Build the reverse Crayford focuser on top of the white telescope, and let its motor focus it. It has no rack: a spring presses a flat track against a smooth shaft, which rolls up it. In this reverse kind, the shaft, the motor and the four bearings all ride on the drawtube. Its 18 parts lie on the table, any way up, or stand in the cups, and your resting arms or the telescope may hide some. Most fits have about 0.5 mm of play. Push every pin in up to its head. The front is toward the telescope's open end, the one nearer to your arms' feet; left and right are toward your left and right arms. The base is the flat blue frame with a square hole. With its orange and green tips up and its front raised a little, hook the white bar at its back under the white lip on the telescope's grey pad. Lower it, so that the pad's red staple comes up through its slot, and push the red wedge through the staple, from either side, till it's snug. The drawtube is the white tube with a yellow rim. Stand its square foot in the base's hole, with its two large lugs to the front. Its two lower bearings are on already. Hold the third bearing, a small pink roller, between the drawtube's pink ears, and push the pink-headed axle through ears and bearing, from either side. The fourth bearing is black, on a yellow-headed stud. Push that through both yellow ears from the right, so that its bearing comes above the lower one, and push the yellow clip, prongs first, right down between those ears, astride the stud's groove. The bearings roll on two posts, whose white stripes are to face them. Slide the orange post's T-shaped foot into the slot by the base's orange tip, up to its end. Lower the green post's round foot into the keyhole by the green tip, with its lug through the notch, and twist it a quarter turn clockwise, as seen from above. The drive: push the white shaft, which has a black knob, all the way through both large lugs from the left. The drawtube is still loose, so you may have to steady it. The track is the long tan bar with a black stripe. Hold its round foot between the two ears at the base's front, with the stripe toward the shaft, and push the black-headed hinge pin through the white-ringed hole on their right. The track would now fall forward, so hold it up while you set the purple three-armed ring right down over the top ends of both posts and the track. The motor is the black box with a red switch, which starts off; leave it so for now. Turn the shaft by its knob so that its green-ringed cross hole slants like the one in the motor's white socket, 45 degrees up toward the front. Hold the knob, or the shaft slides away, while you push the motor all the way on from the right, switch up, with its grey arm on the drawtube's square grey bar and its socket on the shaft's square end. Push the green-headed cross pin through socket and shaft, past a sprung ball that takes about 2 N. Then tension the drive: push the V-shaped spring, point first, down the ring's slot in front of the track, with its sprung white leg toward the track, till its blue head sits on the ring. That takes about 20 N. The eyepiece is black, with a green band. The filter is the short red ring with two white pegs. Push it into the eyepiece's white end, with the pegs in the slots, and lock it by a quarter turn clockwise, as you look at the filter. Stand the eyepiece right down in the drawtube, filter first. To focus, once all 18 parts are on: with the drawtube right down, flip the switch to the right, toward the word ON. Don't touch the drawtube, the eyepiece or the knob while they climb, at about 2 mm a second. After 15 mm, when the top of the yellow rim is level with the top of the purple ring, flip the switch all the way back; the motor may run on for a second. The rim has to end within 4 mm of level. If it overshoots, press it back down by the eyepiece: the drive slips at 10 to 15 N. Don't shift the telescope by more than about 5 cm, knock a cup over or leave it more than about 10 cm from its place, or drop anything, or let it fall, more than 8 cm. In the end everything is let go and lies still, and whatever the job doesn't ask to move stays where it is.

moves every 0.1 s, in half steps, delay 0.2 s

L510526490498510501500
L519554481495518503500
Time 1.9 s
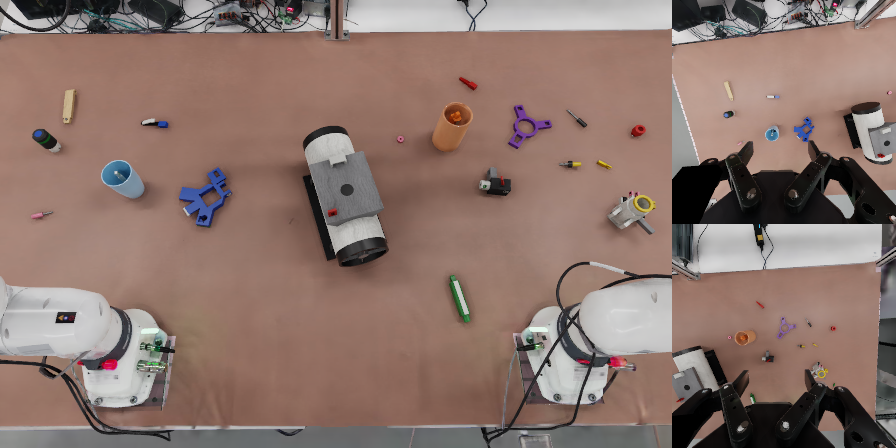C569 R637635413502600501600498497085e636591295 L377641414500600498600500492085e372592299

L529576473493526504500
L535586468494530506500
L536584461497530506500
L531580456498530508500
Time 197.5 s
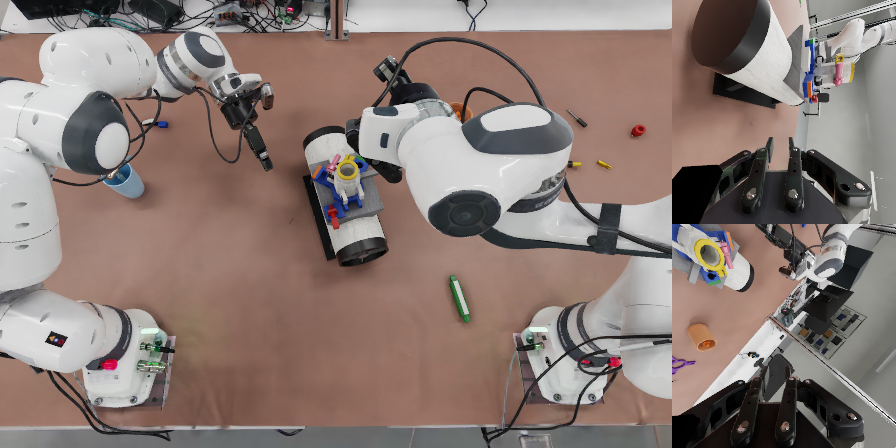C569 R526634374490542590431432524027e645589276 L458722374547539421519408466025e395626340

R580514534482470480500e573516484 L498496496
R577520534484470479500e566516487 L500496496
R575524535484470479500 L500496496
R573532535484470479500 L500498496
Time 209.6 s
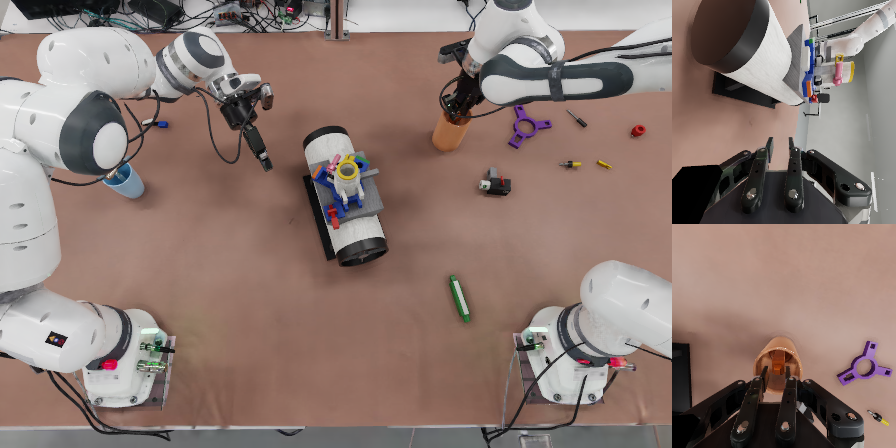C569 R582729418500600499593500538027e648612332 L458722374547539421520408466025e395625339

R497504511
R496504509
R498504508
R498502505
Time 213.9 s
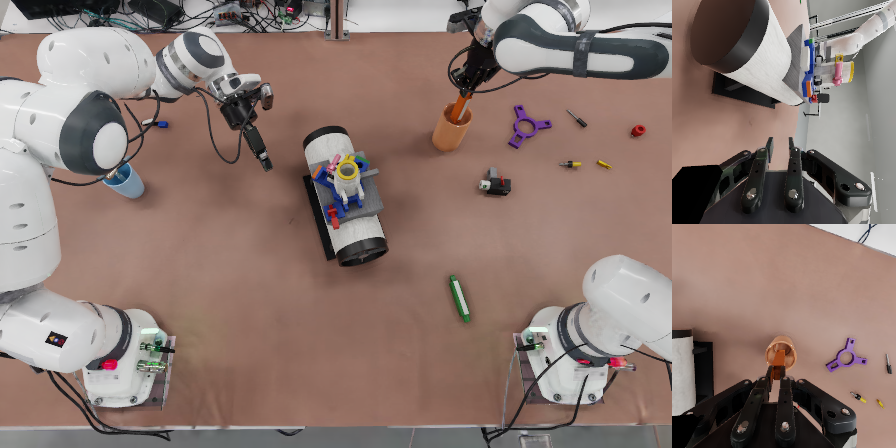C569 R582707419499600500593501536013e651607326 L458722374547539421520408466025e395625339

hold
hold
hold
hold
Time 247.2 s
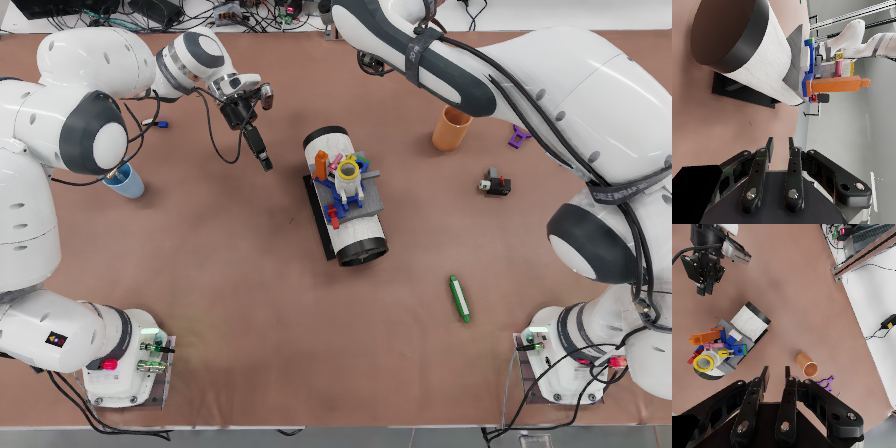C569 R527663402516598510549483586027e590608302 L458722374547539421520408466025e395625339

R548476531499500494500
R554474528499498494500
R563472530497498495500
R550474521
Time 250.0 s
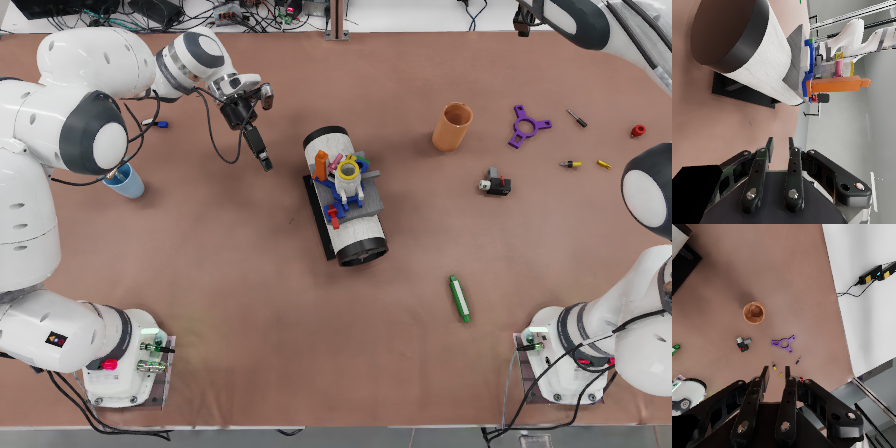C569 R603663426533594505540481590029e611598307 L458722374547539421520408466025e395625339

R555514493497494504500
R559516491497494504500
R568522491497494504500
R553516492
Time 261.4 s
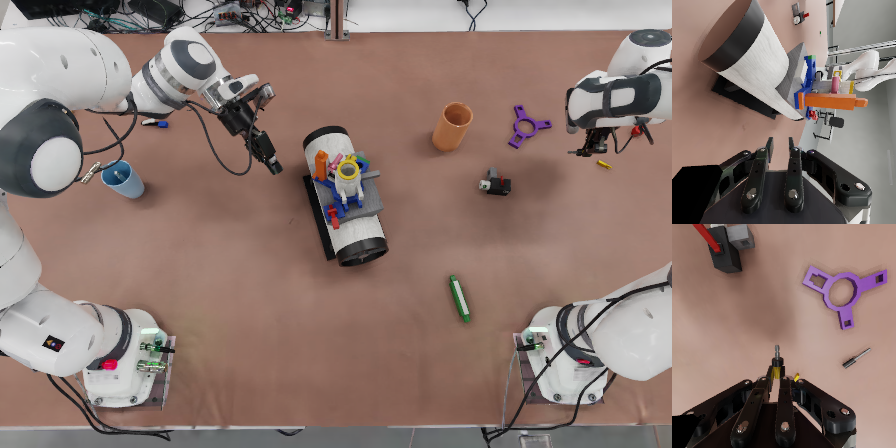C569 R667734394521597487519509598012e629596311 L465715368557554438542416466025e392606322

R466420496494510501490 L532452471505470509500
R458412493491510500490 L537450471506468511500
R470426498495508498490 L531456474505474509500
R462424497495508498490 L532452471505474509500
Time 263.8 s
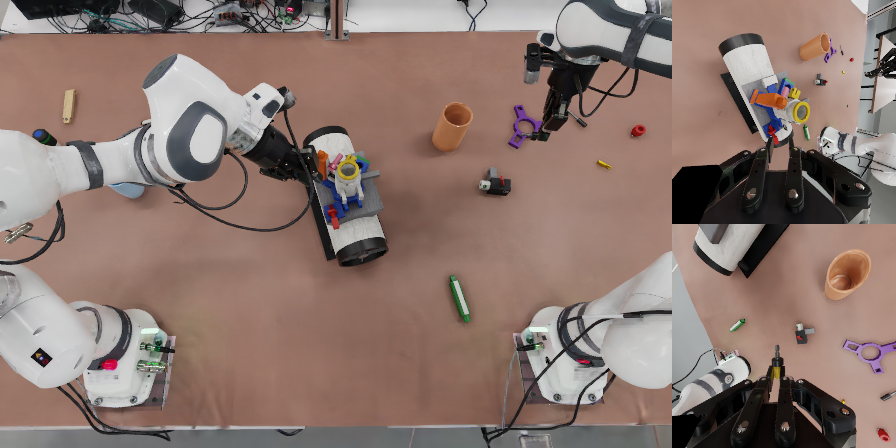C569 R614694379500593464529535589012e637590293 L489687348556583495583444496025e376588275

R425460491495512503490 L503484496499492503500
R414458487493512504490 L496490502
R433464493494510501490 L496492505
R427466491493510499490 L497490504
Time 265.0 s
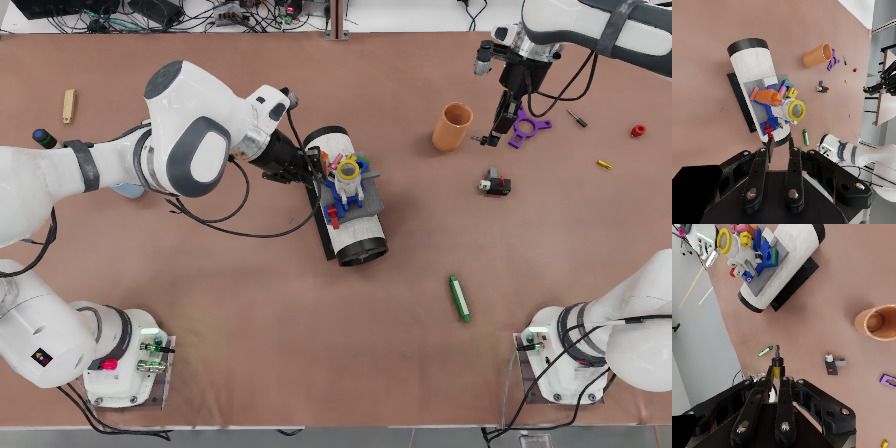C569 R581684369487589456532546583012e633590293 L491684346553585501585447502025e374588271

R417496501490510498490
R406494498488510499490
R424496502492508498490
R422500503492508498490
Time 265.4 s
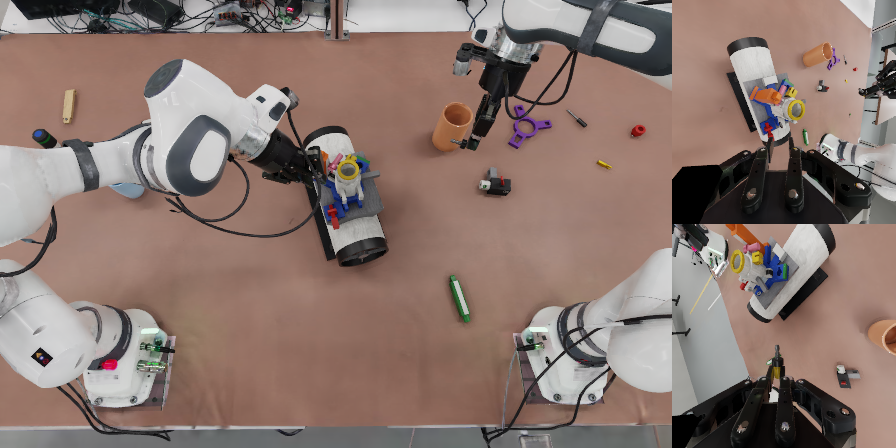C569 R568684365482586452533551579012e629591294 L491684346553585500585447502025e374588271

R415504502490510498490
R402506500488512499490
R421506506490510498490
R418514508490510498490
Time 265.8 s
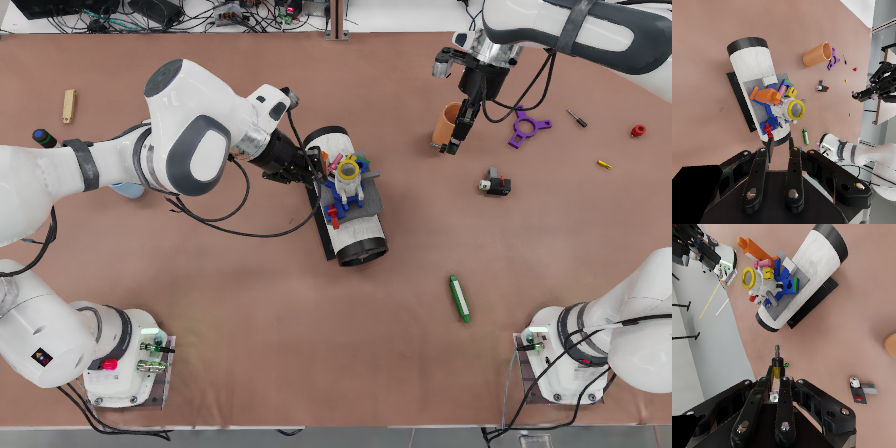C569 R557683362479583449534555576012e625592296 L491683346553585500585447502025e374588271

R411520507491510500490
R401524506489512501490
R418522508493510499490
R417530510491510500490e453524539
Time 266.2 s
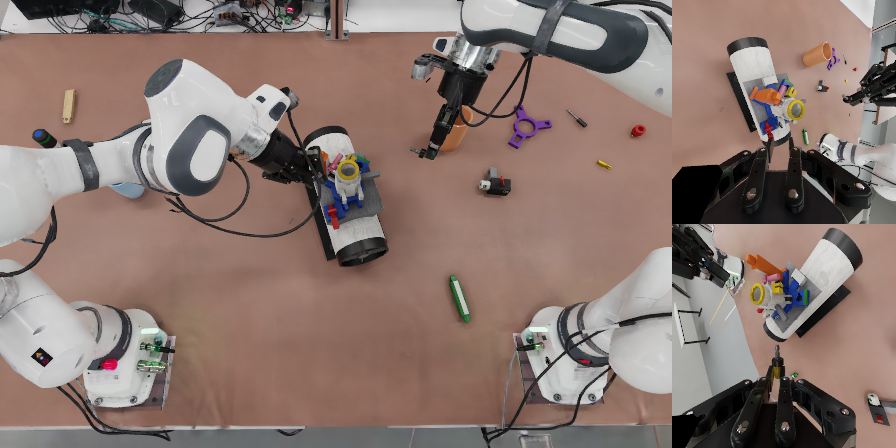C569 R548685360475580446534559573012e621593298 L491683346553585500585447502025e374588271

R417534510489512501490e452526542
R415536511488512504490
R433532515489510501490
R444534519489510501490
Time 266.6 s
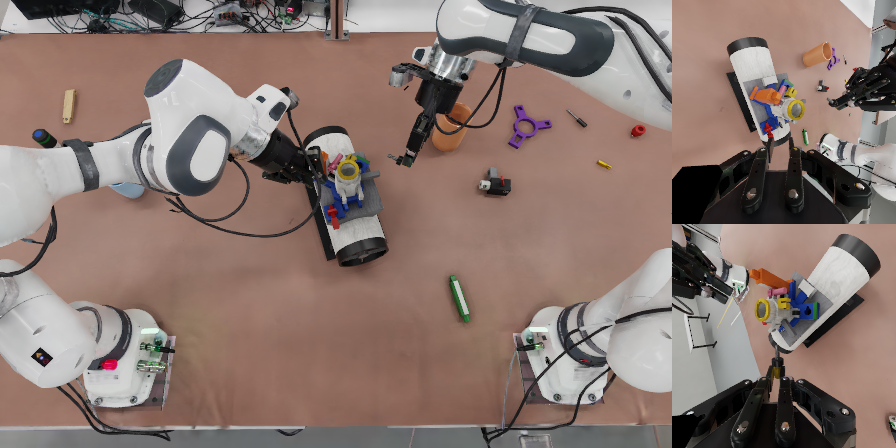C569 R536689358471578444535563569012e616595301 L491683346553585500585447502025e374588271

R450532520489510501490
R454530520492510502490
R461526521492508502490
R466524521494506501490
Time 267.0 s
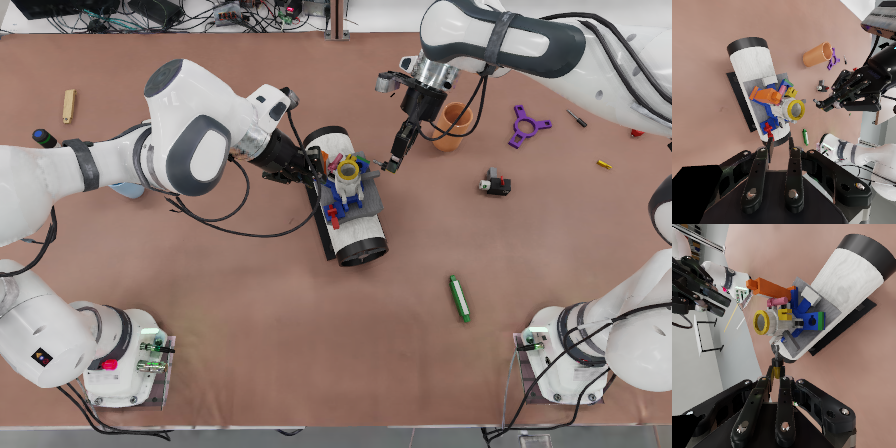C569 R529694357467574442536567565012e612597303 L491684346553585500585447502025e374588271

R467520520494506501490
R470520521494504501490
R470520521495504503490
R470522521495504503490
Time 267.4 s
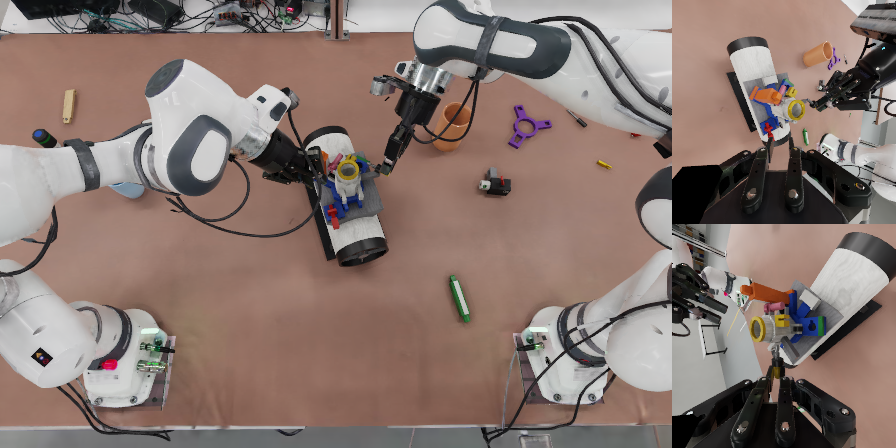C569 R527696357465573441537569563012e610598305 L491684346553585500585447502025e374588271

R472522520495504503490
R476518519
R479514520
R482510521
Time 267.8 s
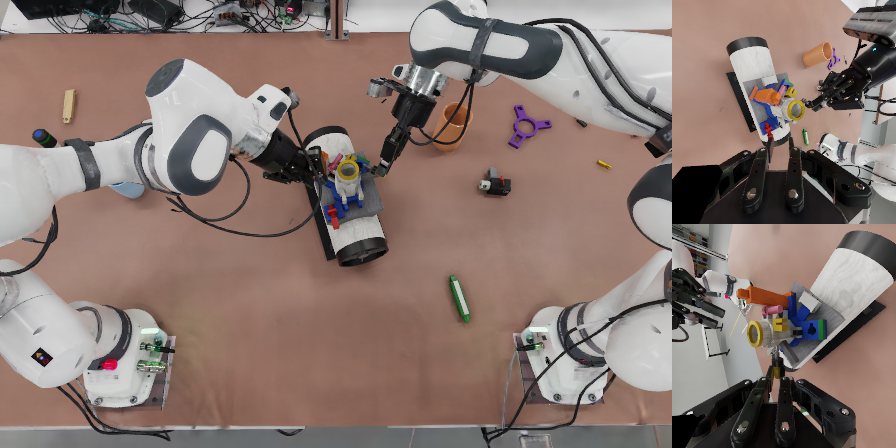C569 R525698357464571440537570561012e608599306 L491684346553585500585447502025e375588271

R482506521
R483506518
R483506518
R486508517
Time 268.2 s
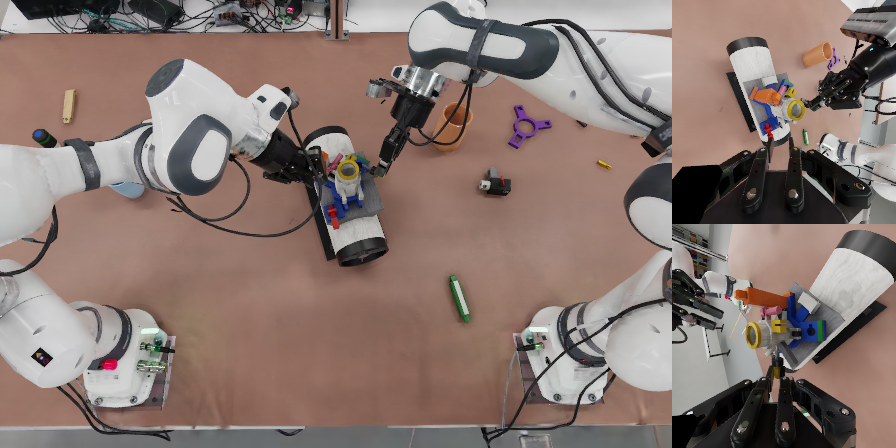C569 R524698358463571440537570561012e608600307 L491684346553585500585447502025e375588271

R490508512
R496504505
hold
R502494495
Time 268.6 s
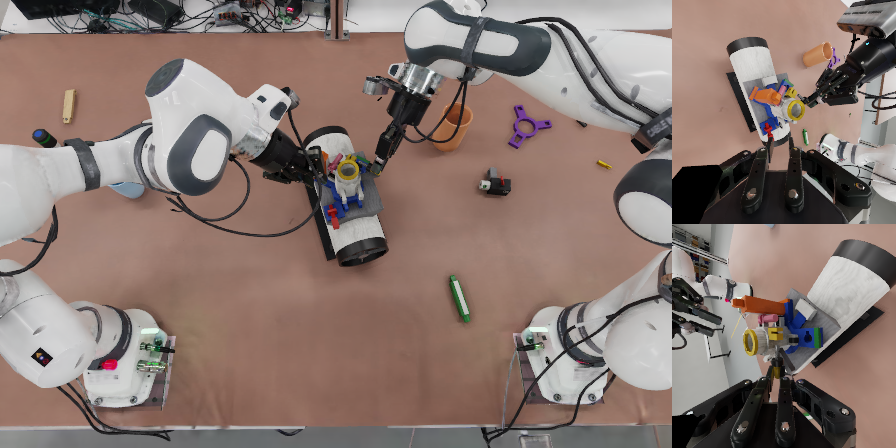C569 R522700360462571440537571560012e606601309 L491684346553585500585447502025e375588271

R503492494
R504494495
R504496495
R504496495
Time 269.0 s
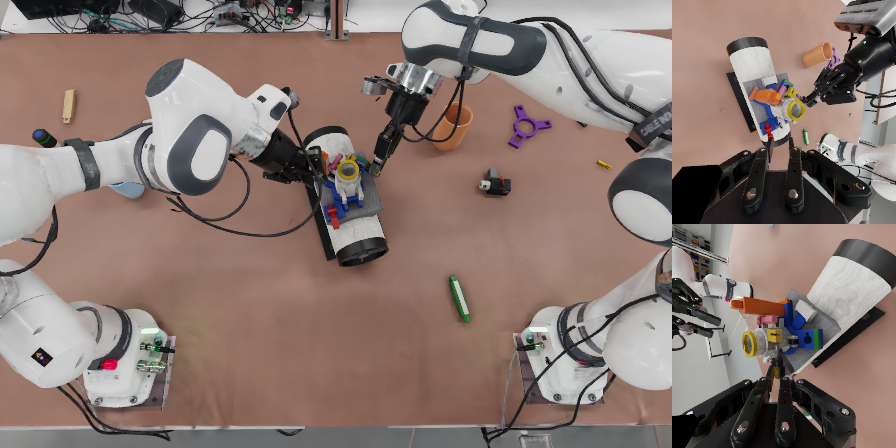C569 R522700360463571440537571560012e606602309 L491684346553585500585447502025e375588271

R504496495
R504496495
R504496495
R503496496
R501498497
R499502498
hold
R497504499
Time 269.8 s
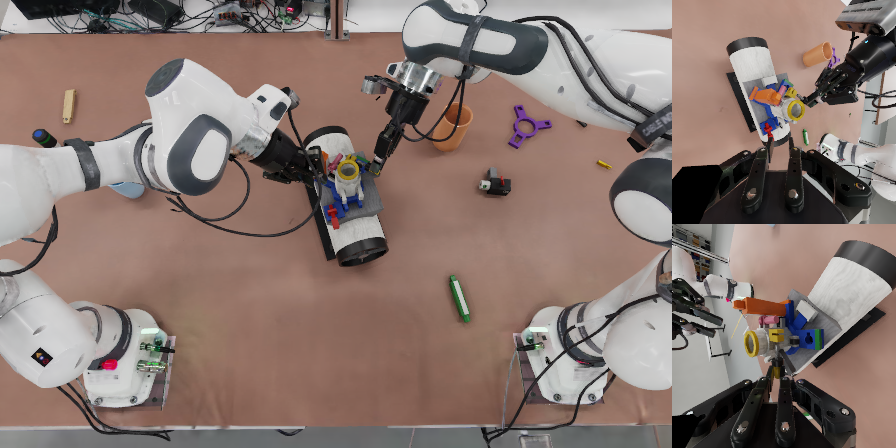C569 R522699360463570440536571560012e606602309 L491684346553585500585447502025e375588271

R496506500
R494506501
R492506502499500498490
R490506503
R488506504
R487506505
R485506506
R484506509
R482508509
R482508509
R484508509
R484510509
R486510508
R487510509
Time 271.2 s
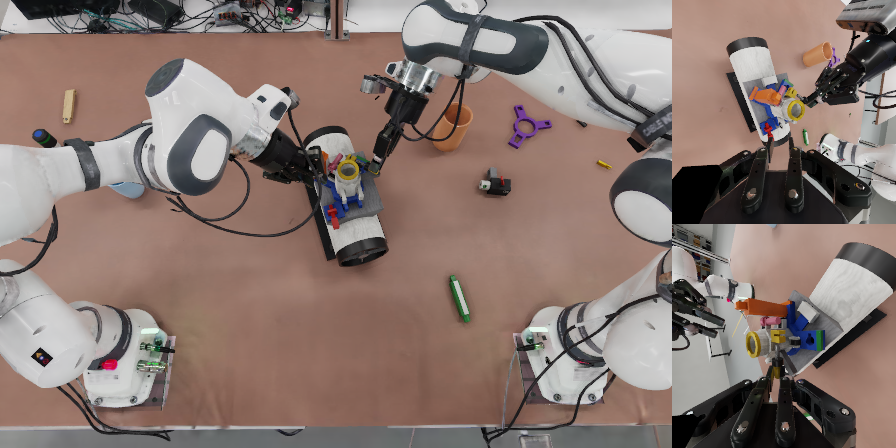C569 R521698360462570440536571560012e605602309 L491684346553585500585447502025e375588271

R490510507
R494506506
R496502502
hold
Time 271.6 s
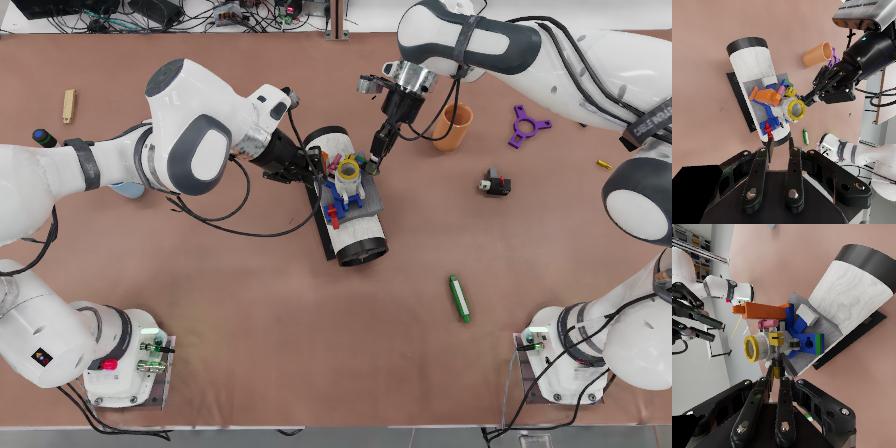C569 R520700361463570439537571560012e604603310 L491684346553585500585447502025e375588271

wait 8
R502498499500496500490
R501498502500494500490
R500498504500492500490
R499500507500488500490
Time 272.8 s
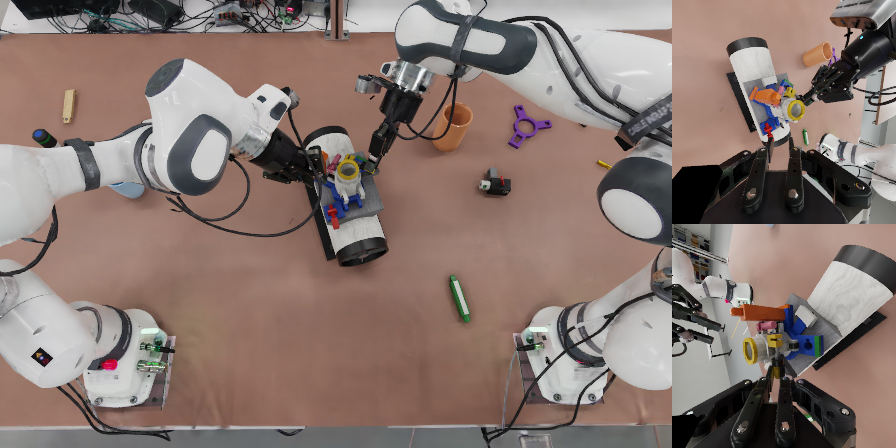C569 R519700361464570439537571560012e603603311 L491684346553585500585447502025e375588271

R499504512500486500490
R498508517502486499490
R497512520504488500490
R496516522504490500490
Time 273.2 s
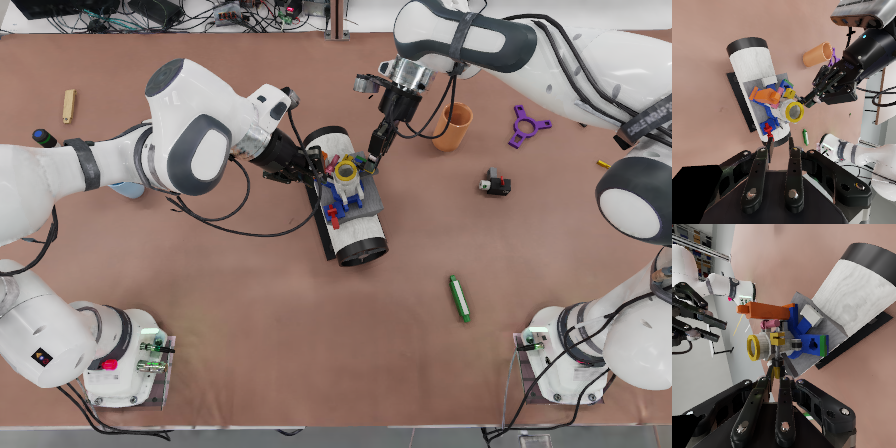C569 R518698360465569437535572560012e603604311 L491684346553585500585447502025e375588271

R493516524504492500490
R489516526506492499490
R486516528507494501490
R482516530507494501490
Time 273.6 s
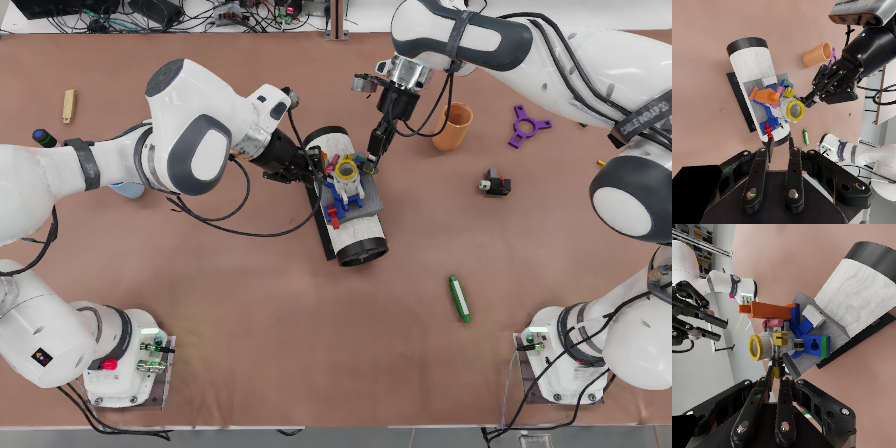C569 R518698360466568435534573560012e602605312 L491684346553585500585447502025e375588271

R479516532507496501490
R474516532507496501490
R471516534508496502490
R467516536508498502490
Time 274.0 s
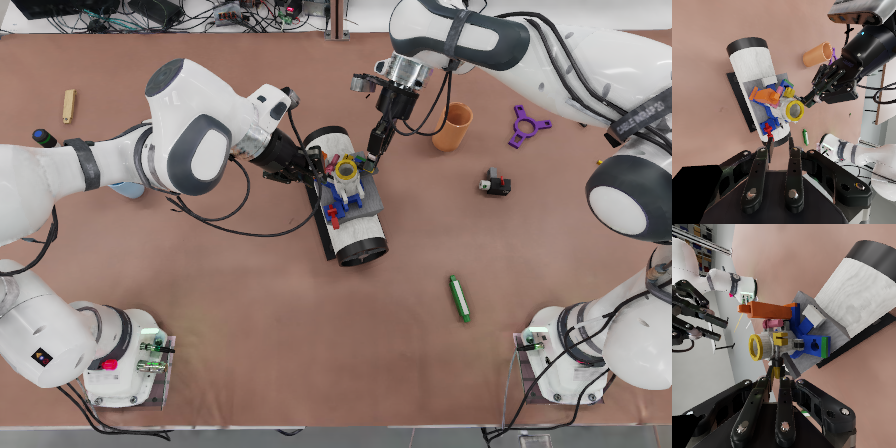C569 R518698360467568435533573560012e601605313 L491684346553585500585447502025e375588271

R467516536508498502490
R467516536510500502490
R467516536511500503490
R467516536511500503490
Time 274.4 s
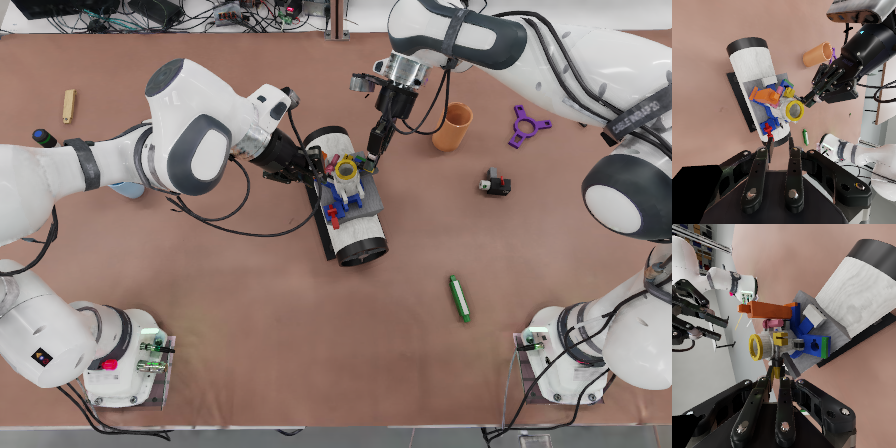C569 R518698361468568434533573559012e601606313 L491684346553585500585447502025e375588271

R467516536511500503490
R467516536511500503490
R467516536511500503490
R467516536511500503490
R467516536511500503490
R467516536511500503490
R467516536511500503490
R467516536511500503490
R467516536511500503490
R500500500500500500490
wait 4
R500500500
R503500501
R504500500
R506500499
R508502498
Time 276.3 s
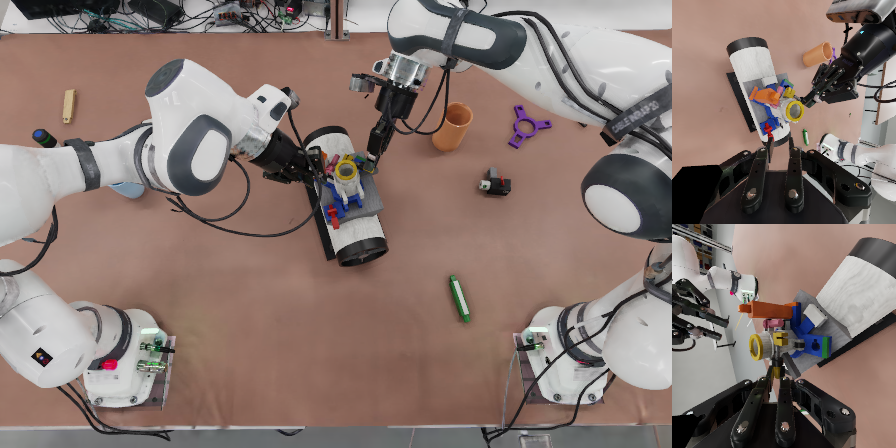C569 R518698360468568433533574559012e601606314 L491684346553585500585447501025e375588271

R510502497
R511504499
R512504501
R513506502501498502490
R513508502
R513510502
R513512502500496504490
R511512503500496504490
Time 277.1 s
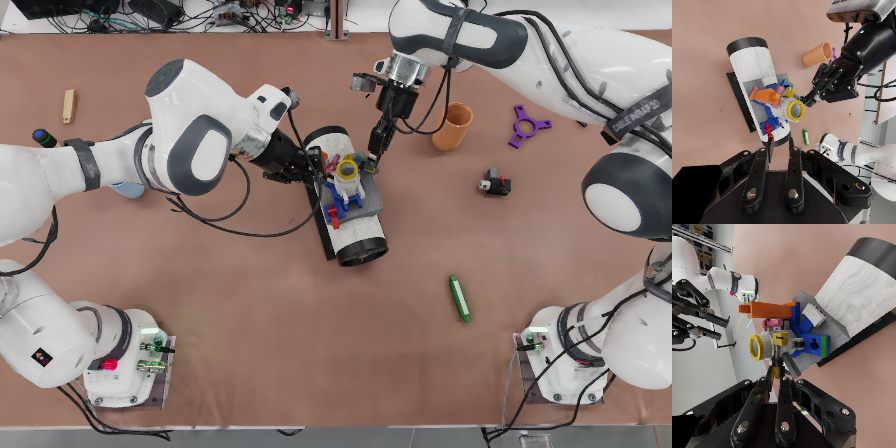C569 R519698361468567433533574559012e601606314 L491684346553585500585447501025e375588271

R512514505501494506490
R510514506501494506490
R510516506500494504490
R508516502500494504490
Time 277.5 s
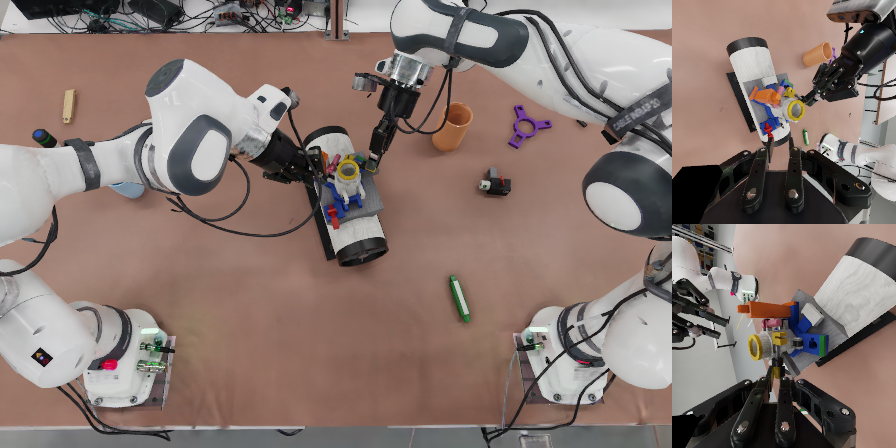C569 R520698361468567433532574559011e602606314 L491684346553585500585447501025e375588271

R508516502500496504490
R505514502
R505512502
R505512502
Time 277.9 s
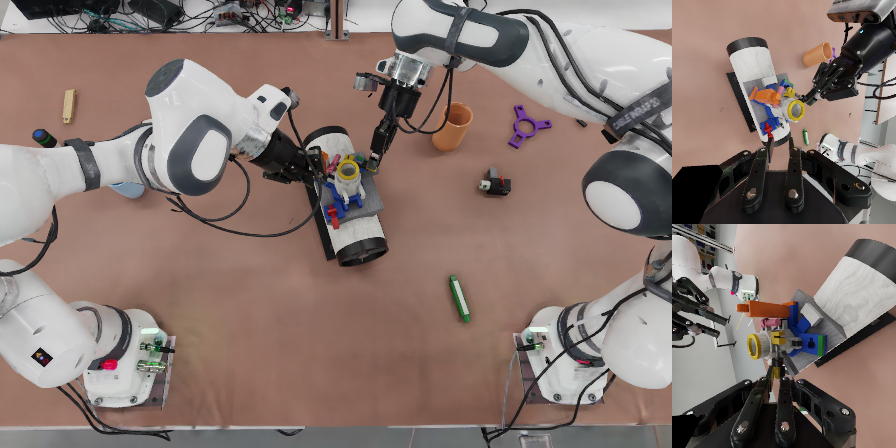C569 R520698362467567433531574559011e602606314 L491684346553585500585447501025e375588271

R505512502
R504512503
R501508502
R499504503
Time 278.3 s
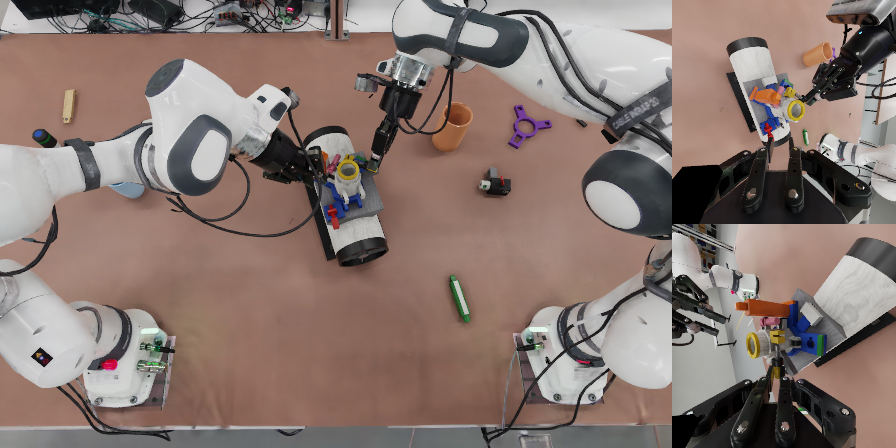C569 R521699362468567433530575560011e602606315 L491684346553585500585447501025e375588271

hold
hold
hold
hold
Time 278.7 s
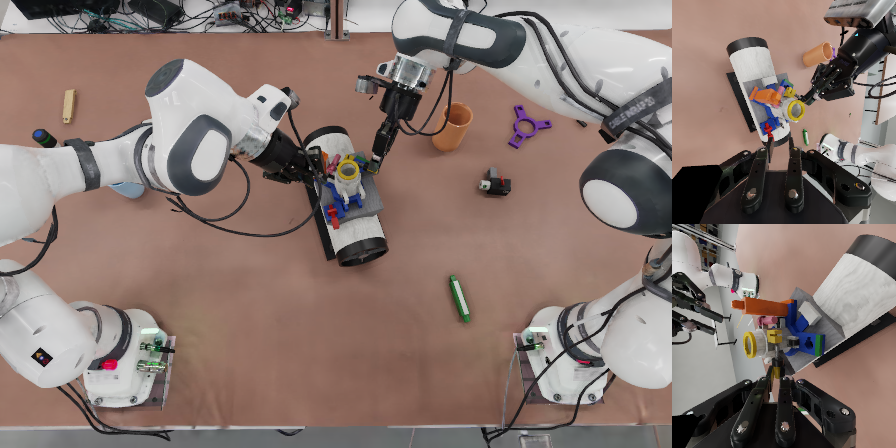C569 R521700362467566433529575560011e601607315 L491684346553585500585447501025e375588271

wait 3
R498496501499498498490
R496496502
R496498502
hold
R498502501
hold
hold
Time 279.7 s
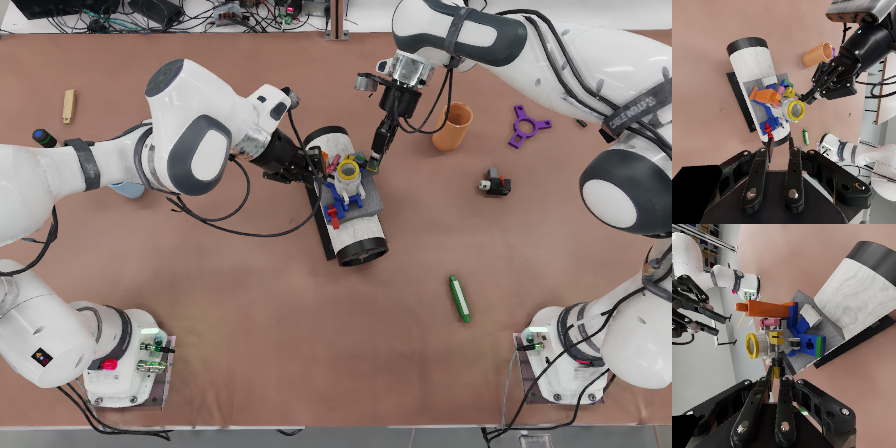C569 R520699362467566433528575560011e601607315 L491684346553585500585447501025e375588271

hold
hold
hold
hold
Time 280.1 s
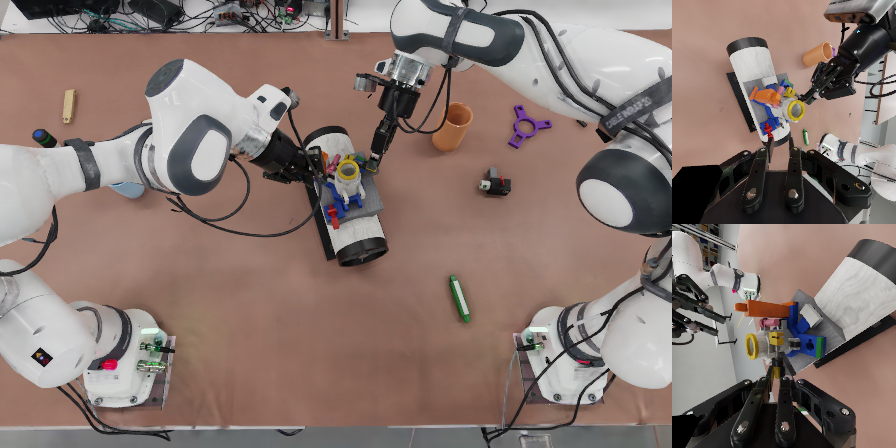C569 R520700362468566432528575560011e601608316 L491684346553585500585447501025e375588271

hold
hold
hold
hold
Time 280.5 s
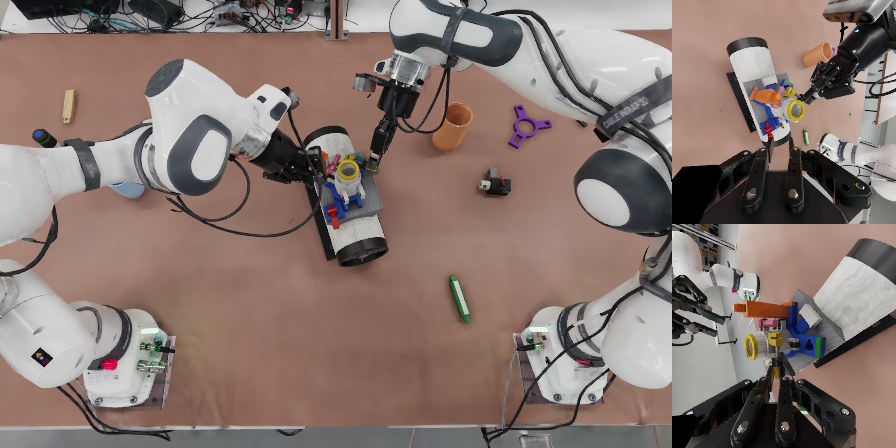C569 R520700362468566432529575559011e600608316 L491684346553585500585447501025e375588271

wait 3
R502500499
R502502499
R500502500
R498502501
R496502502
R495502503
R495502503
R493502504
R491502505
R489502506
R489502506
R491504505
R491504505
R491504505
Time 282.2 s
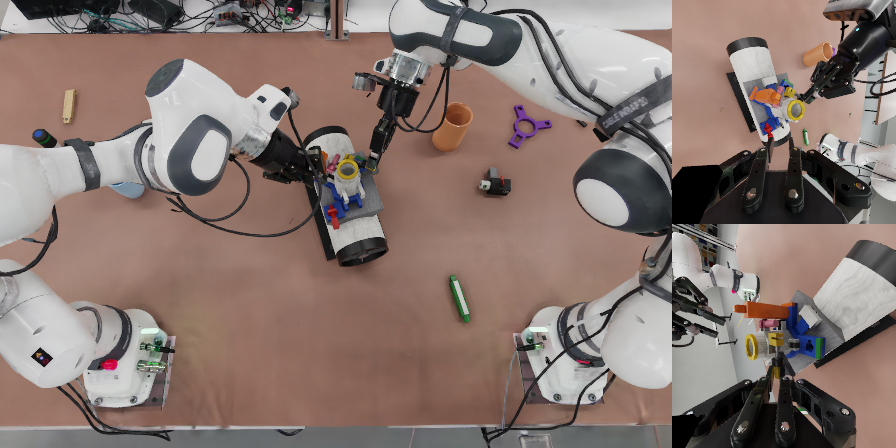C569 R520699363468566432529575559011e600608316 L491684346553585500585447501025e375588271

R493502504
R495502503
R496500502
hold
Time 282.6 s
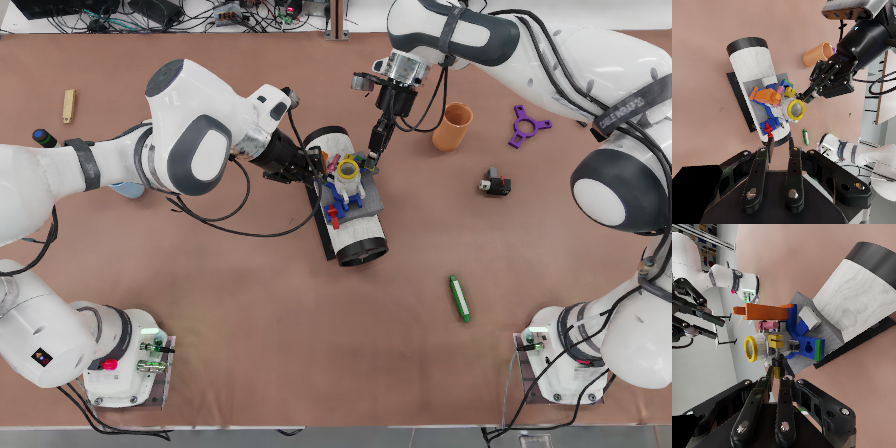C569 R519700363469566432529575559011e600609317 L491684346553585500585447501025e375588271

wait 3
R497500499
R496500500
R494500501
R492500502
R490500503
R488500504
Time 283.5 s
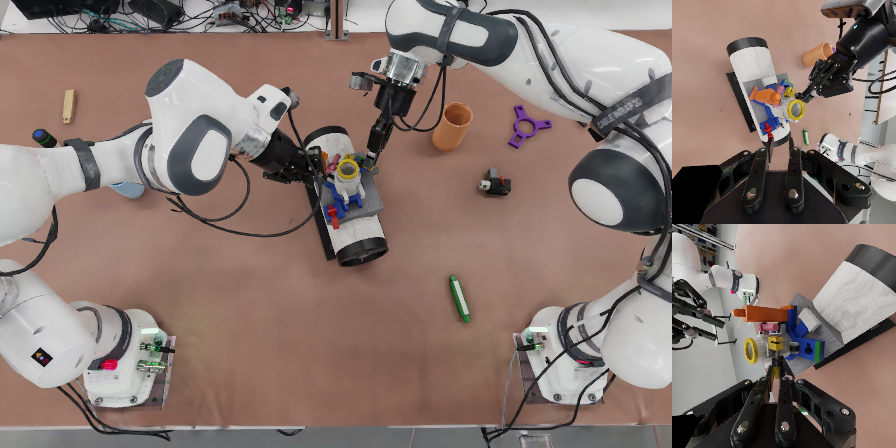C569 R518700363469566432529575560011e599609317 L491684346553585500585447501025e375588271

R488500504502500499490
R488500504
R488500504
R488500504
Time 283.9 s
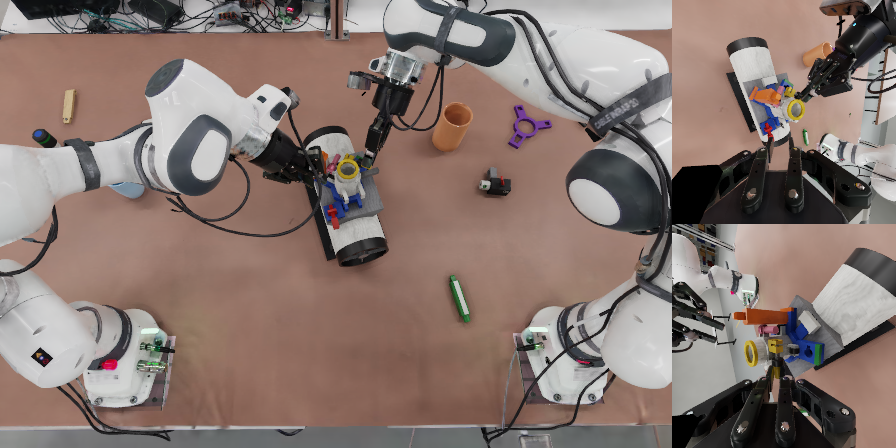C569 R517700364469567432530574560011e599610317 L491684346553585500585447501025e375588271

R488500504
R488500504
R490500503
R494500501
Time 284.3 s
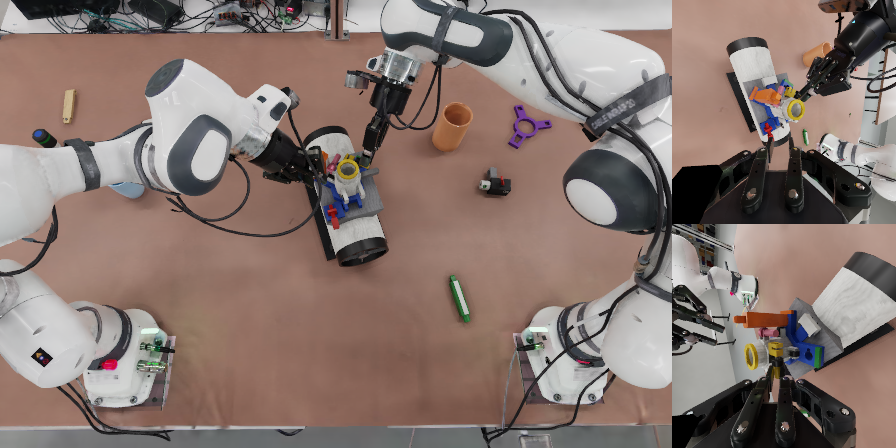C569 R516700365469567433530574560011e598610318 L491684346553585500585447502025e375588271

R496500500
hold
hold
R496500500503500501490
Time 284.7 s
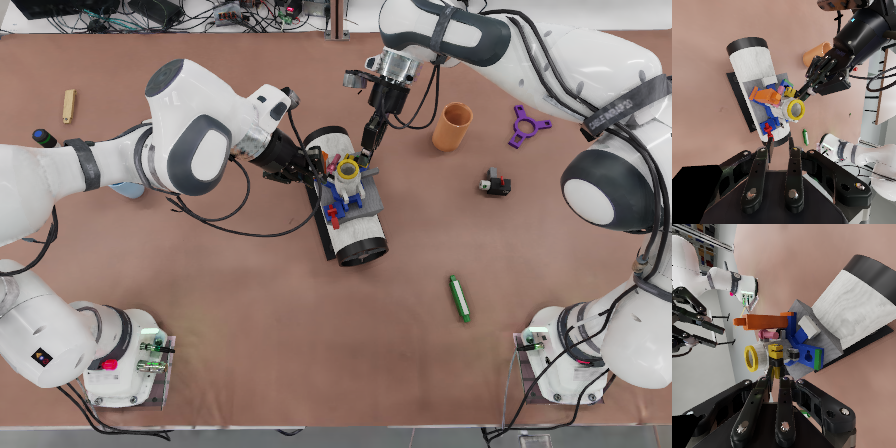C569 R515700365469567433530574560011e598611318 L491684346553585500585447502025e375588271

R494500501
R494500501
R493500504
R493502504
R493502504
R493502504
R495500503
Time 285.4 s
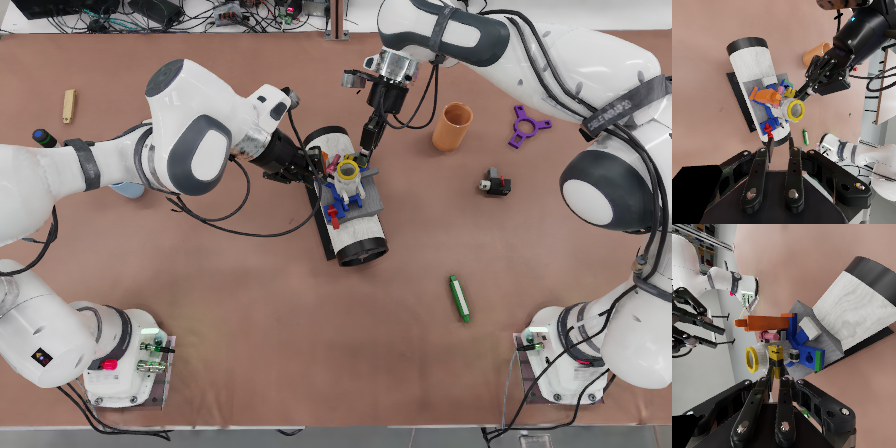C569 R515700365469568433529574561011e598611318 L491684346553585500585447502025e375588271

R495500503
R495500503
R495500503
R495500503
R495502503
R495502503
R497502504
R497502504
R497502504
R497502504
R497502504
R497502504503502501514
R497502504503502501514
R497502504503502501514
R499500498500502500506
